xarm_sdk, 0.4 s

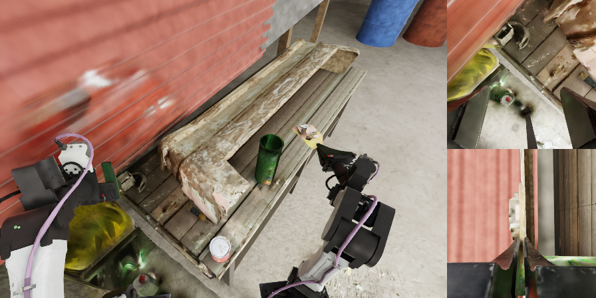R 424 -434 217, 100 -3 -3, -3 2 -100, 4. L 275 291 309, 84 0 -55, 0 -100 -1, 87. Camera -72 -33 823, 65 -5 -76, -9 -100 -2
right.set_servo_cartesian([423.5, -434.0, 217.0, -91.7, 1.2, -91.9])
right.set_gripper_position(40)
left.set_servo_cartesian([275.5, 291.2, 308.6, -178.9, -56.7, -1.1])
left.set_gripper_position(850)

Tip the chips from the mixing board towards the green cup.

right.set_servo_cartesian([368.5, -371.4, 271.2, -90.8, 0.9, -87.7])
right.set_gripper_position(0)
left.set_servo_cartesian([275.5, 291.2, 308.7, -178.9, -56.8, -1.1])
